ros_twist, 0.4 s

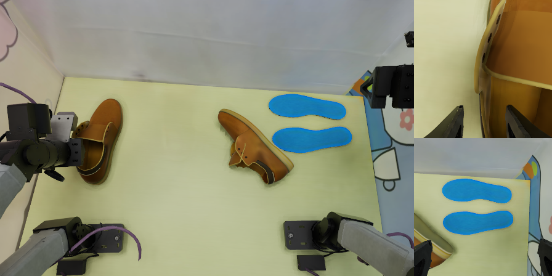R 276 -355 314, 46 -1 -89, -1 -100 1, 90. L 221 344 83, 29 9 -95, 3 -100 -8, 34. Camera 55 -4 728, 29 -1 -96, -1 -100 1

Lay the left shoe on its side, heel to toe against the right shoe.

right_twist: {linear: {x: 0.000, y: 0.000, z: 0.000}, angular: {x: 0.00, y: 0.00, z: 0.00}}
right_gripper: {position: 0.090}
left_twist: {linear: {x: 0.003, y: 0.003, z: -0.052}, angular: {x: 0.00, y: 0.05, z: 0.00}}
left_gripper: {position: 0.034}
